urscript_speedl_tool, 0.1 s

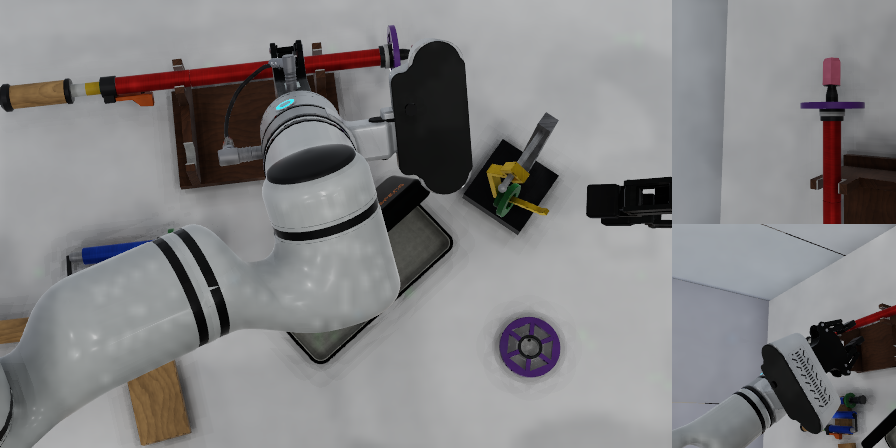R 169 621 177, -87 49 12, 50 86 8, 24. L -39 804 330, -10 82 57, 10 58 -81, 23. Camera 924, 0 97 26, 100 0 0

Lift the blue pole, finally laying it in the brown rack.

speedl(in_tool([0.000, 0.000, 0.000, 0.00, 0.00, 0.00]), a=5) # right
rq_move(157) # right
speedl(in_tool([-0.005, -0.004, 0.011, 0.00, 0.00, 0.00]), a=5) # left
rq_move(163) # left
